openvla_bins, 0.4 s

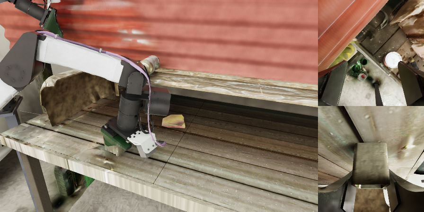R -138 106 669, -22 80 57, -60 35 -72, 46. L -460 -338 997, 79 37 49, 35 39 -85, 87. Camera 408, 0 -91 -41

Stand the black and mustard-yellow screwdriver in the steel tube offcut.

127 128 128 128 128 128 255 128 128 128 128 128 128 255
